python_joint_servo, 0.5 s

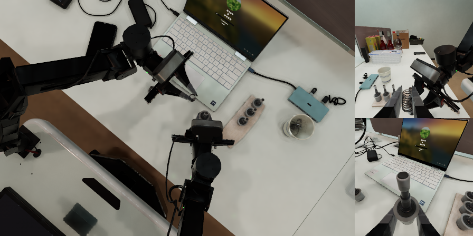R joints 22 99 40 41 -12 -4, 421 -109 109, 79 52 -33, 55 -84 0, 26. L joints -24 124 88 34 68 2, 426 -53 224, -3 -100 0, -100 3 0, 14. Camera 294 -110 889, 10 7 -99, 62 -78 0
right.servo_j([0.378, 1.730, 0.693, 0.717, -0.214, -0.073])
right.gripper.move(0.026)
left.servo_j([-0.422, 2.161, 1.533, 0.602, 1.194, 0.043])
left.gripper.move(0.014)

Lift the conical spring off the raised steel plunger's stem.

right.servo_j([0.212, 1.809, 0.606, 0.875, -0.308, -0.100])
right.gripper.move(0.000)
left.servo_j([-0.542, 2.164, 1.489, 0.672, 0.869, 0.028])
left.gripper.move(0.000)
